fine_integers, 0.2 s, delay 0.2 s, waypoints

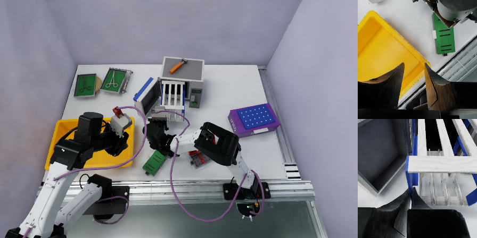R 347 71 99, 99 -5 -10, -5 -100 0, 3. L 160 207 202, 50 -50 -71, -71 -71 -1, 35. Camera -168 7 956, 49 -2 -87, -3 -100 1
34693,7077,9852,23082,-518,20814,307,15970,20654,20216,24592,-10244,10237,3539

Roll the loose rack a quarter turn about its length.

37279,6239,9664,22716,-890,20798,0,15985,20650,20220,24535,-10204,10195,3616
